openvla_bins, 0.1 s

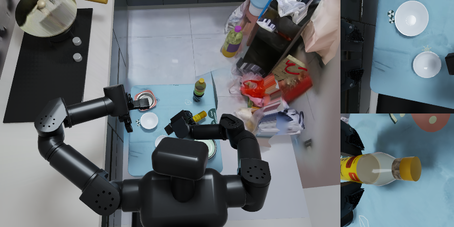R 148 41 1417, 39 7 92, -52 -81 28, 40. L -213 70 1205, 5 53 84, 20 82 -53, 14. Camera 1380, 0 -36 -93

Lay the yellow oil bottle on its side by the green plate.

129 129 130 127 130 126 0 128 128 128 128 128 128 47
